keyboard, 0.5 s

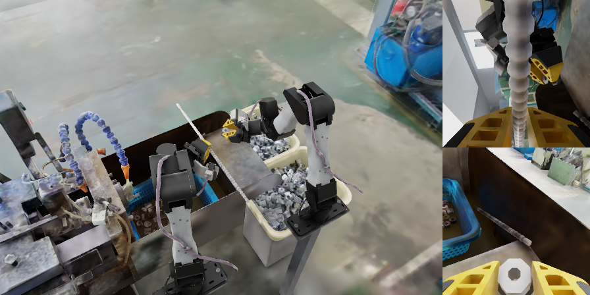R 23 1031 936, -96 28 9, 3 -23 97, 26. L -39 956 797, 67 11 73, -12 99 -4, 10. Camera 1105, 0 77 64, 100 -1 0

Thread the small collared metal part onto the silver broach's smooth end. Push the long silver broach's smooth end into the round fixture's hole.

R> a24 r38 w28 i18 q6 j4 x26 L> d16 r26 s37 i2 l2 x10
